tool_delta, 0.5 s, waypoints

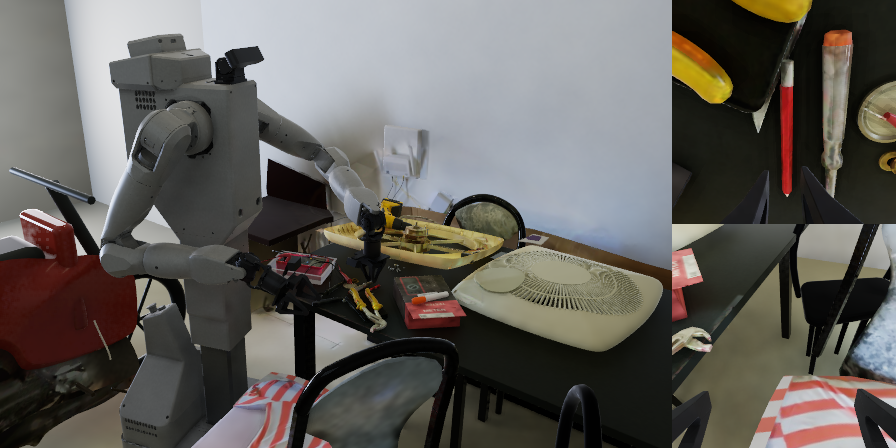R -69 769 1462, 87 39 -31, -34 2 -94, 89. L 120 861 1819, 0 100 0, -71 0 71, 19. Camera 907, 0 34 94, 100 0 0

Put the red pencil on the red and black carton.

R502499501500500500501 L499502531499500501501
